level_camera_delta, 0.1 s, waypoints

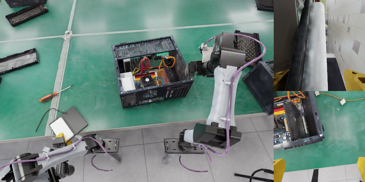R 280 574 434, 0 89 46, 100 1 0, 93. L -429 854 210, -17 0 99, -2 -100 0, 65. Camera 876, -2 86 51, 100 3 0

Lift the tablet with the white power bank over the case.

R500500500 L502496500502501497499
